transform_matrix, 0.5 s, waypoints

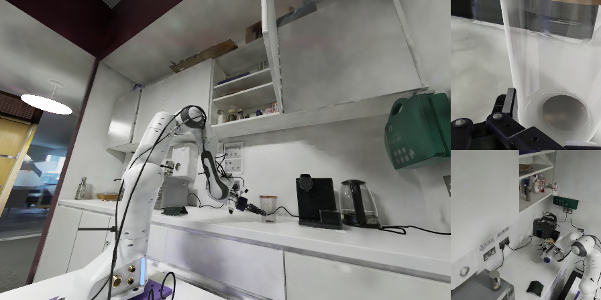R 535 -320 442, 36 -87 -34, -92 -38 1, 87. Camera -363 -576 545, 83 49 26, 50 -87 4
matrix: 0.141 -0.924 0.356 0.535 -0.309 -0.383 -0.871 -0.320 0.941 0.013 -0.339 0.442; gripper: 0.087

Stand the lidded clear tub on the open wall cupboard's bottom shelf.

matrix: 0.135 -0.916 0.378 0.549 -0.299 -0.401 -0.866 -0.337 0.945 0.004 -0.328 0.435
